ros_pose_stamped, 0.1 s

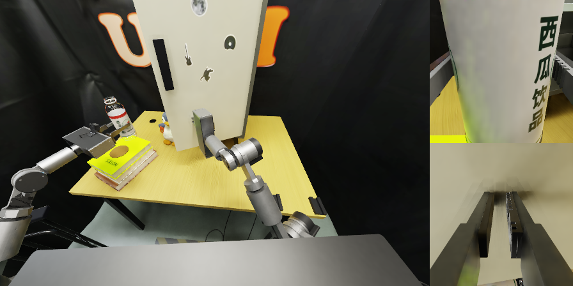R 654 72 299, 91 38 -18, -16 -7 -98, 10. L 665 391 291, 88 -47 -1, -47 -88 -1, 64. Base. Head -2 42. Camera 142 -3 634, 74 -2 -67, -4 -100 -1
right_pose: {position: {x: 0.6541, y: 0.0720, z: 0.2994}, orientation: {x: -0.639, y: 0.425, z: -0.356, w: 0.532}}
right_gripper: {position: 0.0099}
left_pose: {position: {x: 0.6655, y: 0.3906, z: 0.2908}, orientation: {x: 0.688, y: -0.172, z: 0.685, w: 0.167}}
left_gripper: {position: 0.0642}
base: {forward: 0.0000, left: 0.0000, turn_left: 0.000}
head: {pan: -0.034, tilt: 0.731}

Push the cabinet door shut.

right_pose: {position: {x: 0.6569, y: 0.0740, z: 0.3008}, orientation: {x: -0.636, y: 0.428, z: -0.356, w: 0.534}}
right_gripper: {position: 0.0097}
left_pose: {position: {x: 0.6657, y: 0.3959, z: 0.2869}, orientation: {x: 0.688, y: -0.172, z: 0.685, w: 0.167}}
left_gripper: {position: 0.0590}
